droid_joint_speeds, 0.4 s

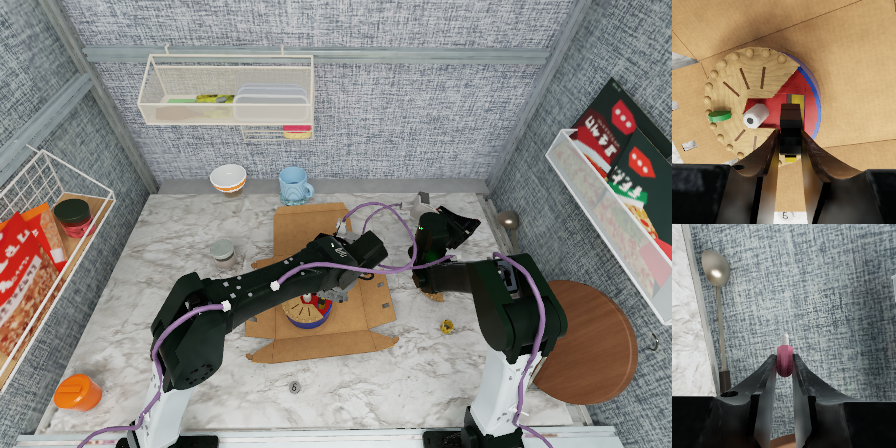R joints 11 112 54 55 55 -73, 464 -381 179, 71 -71 -3, -16 -20 97, 13. L joints -54 122 104 -58 -29 -35, 315 -7 104, 52 12 -84, -18 -95 -25, 16. Camera -76 -17 806, 65 -2 -76, -2 -100 1

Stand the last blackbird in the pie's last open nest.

[0.00, 0.00, 0.00, 0.00, 0.00, 0.00, 1.00, 0.01, 0.02, -0.01, 0.02, 0.02, 0.01, 1.00]
